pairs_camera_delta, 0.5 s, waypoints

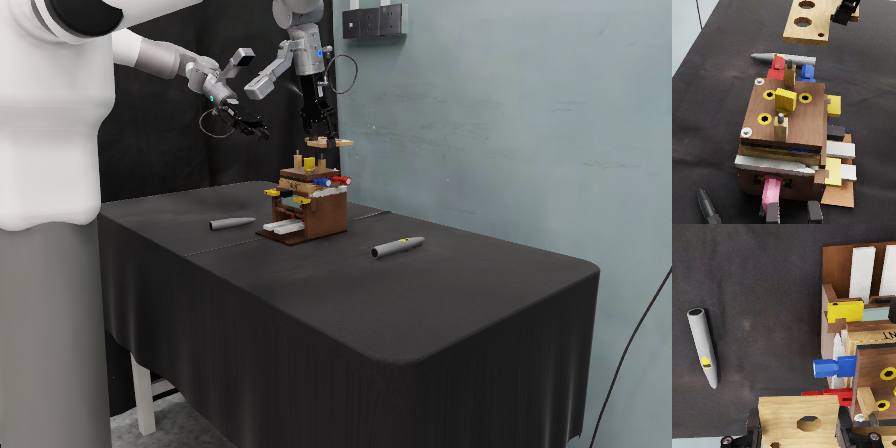R -29 -175 1144, 15 91 39, -64 -21 74, 50. L -186 -219 1364, 65 66 -37, -62 18 -76, 20. Camera 360, -1 -97 -26

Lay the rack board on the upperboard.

R: position x=-31 y=-12 z=+88 rotation rx=+0.2 ry=-2.4 rz=-1.6 grip=-43 | L: position x=+0 y=+0 z=+0 rotation rx=+0.0 ry=-0.1 rz=-0.1 grip=+1
